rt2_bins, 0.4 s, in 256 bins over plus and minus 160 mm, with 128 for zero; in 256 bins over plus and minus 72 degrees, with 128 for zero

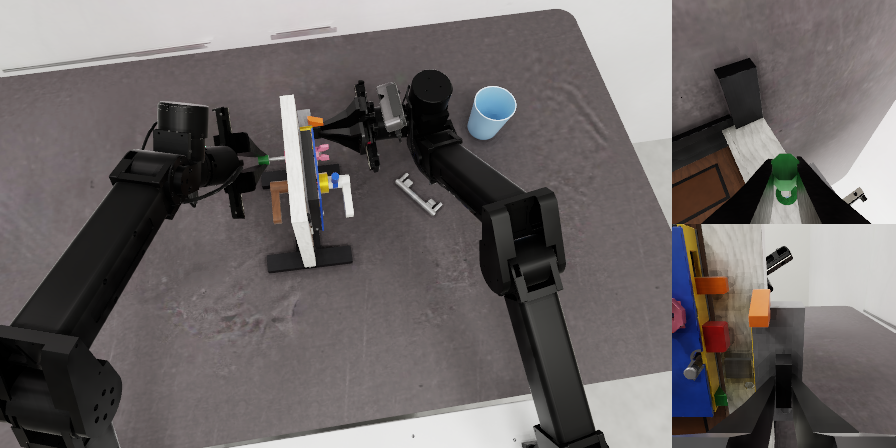R 559 -37 112, 1 100 0, 100 -1 -2, 10. L 525 76 99, 42 -51 -75, 87 -1 50, 15. Camera 149 -6 747, 35 -4 -94, -14 -99 -1

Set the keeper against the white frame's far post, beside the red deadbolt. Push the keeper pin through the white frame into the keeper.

0 129 127 129 128 128 128 255 128 128 128 128 128 128 255
